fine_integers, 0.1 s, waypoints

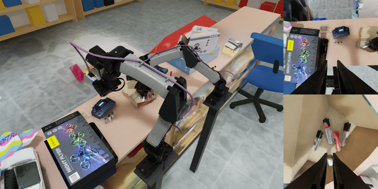R 319 36 36, -3 -2 -100, -92 -39 3, 13. L 273 352 294, 44 -1 -90, -2 -100 0, 23. Camera -289 714 857, 51 -55 -66, -73 -68 0
31935,3563,3599,25928,-17111,-155,1257,27300,35211,29376,30560,-379,7059,2314

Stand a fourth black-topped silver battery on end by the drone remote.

32124,4409,3109,26262,-16810,-272,0,27338,35192,29441,30560,-376,7001,2259
